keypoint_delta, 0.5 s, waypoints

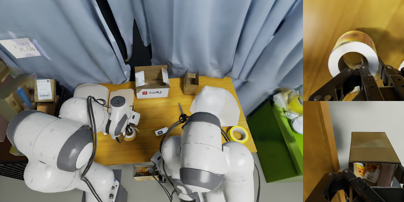R 43 1152 198, -18 98 8, 1 8 -100, 67. L -152 1056 428, 1 100 2, -49 -1 87, 19. Camera 1127, 0 86 51, 100 0 0

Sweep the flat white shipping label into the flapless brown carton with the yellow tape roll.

R500500500499500496499499505 L481527531508501479489500513
